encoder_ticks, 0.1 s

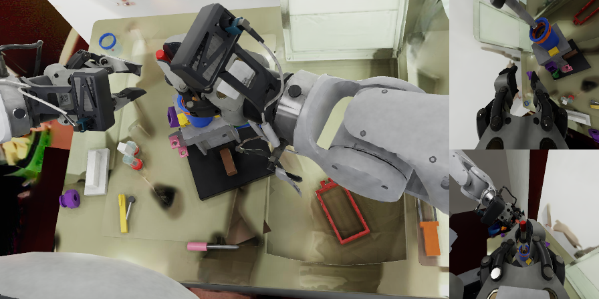R joints 17 -27 -32 -128 -14 -3 -19, 364 -3 392, 36 93 0, 93 -36 0, 11. L joints -35 -29 50 -129 56 3 -9, 393 89 287, 50 -67 -54, -74 0 -68, 24. Camera 105 -205 847, 31 25 -92, 11 -97 -23
2239,1746,1687,591,1892,2019,1828,11,1648,1723,2621,576,2689,2086,1948,24

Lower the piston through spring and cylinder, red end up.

2226,1740,1682,599,1881,2020,1815,0,1648,1723,2621,576,2689,2086,1948,25
